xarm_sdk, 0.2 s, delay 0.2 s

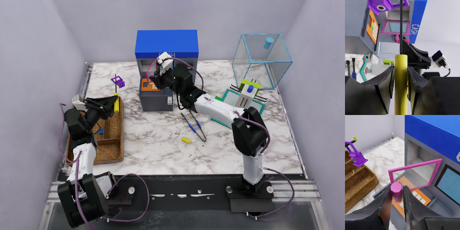R 443 116 271, 67 73 -7, 74 -68 1, 16. L 323 273 263, 91 -41 -4, 5 2 100, 18. Camera -160 21 979, 49 1 -87, 0 -100 -1
right.set_servo_cartesian([443.2, 116.3, 270.8, 175.3, -85.8, 52.1])
right.set_gripper_position(163)
left.set_servo_cartesian([322.6, 273.5, 263.2, 92.3, 2.5, 65.6])
left.set_gripper_position(185)

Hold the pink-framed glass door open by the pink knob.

right.set_servo_cartesian([466.4, 160.3, 269.4, 179.7, -84.9, 40.0])
right.set_gripper_position(93)
left.set_servo_cartesian([323.7, 273.6, 268.0, 92.0, 1.5, 65.6])
left.set_gripper_position(0)
